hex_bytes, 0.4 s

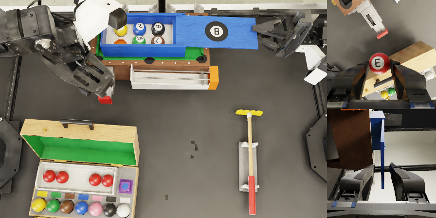R 217 629 408, -100 -5 0, 5 -100 0, 24. L -158 552 245, 3 100 6, 82 1 -57, 32. Camera 782, -1 95 33, 100 1 0

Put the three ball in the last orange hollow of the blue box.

7FF7FC800800800800A07CD76D991C8347092E7FFF
